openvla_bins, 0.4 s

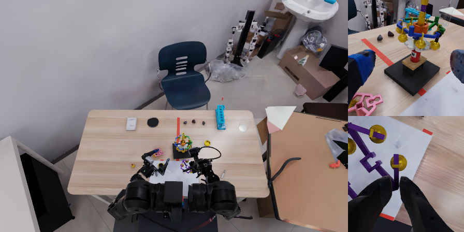R 114 280 1144, -13 22 97, 94 -29 20, 4. L -62 220 1152, 67 -65 36, 73 53 -43, 80. Camera 1249, -2 -53 -85

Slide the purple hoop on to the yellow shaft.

126 115 122 127 119 115 0 138 109 126 156 154 112 225
